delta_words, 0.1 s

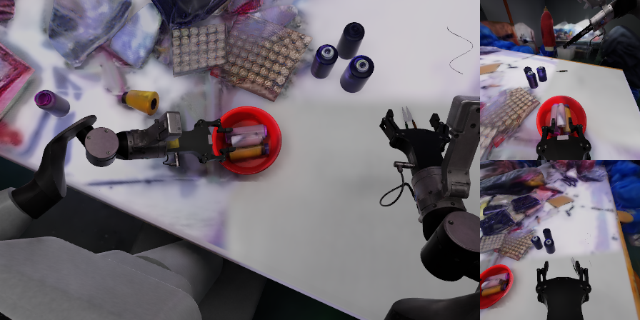R 269 644 167, 8 57 82, 99 1 -10, 71. L -72 778 162, 89 44 13, 15 0 -99, 37. Camera 856, -5 99 15, 100 5 0

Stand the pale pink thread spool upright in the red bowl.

L right 3 down 6 tipaway 0 close 1
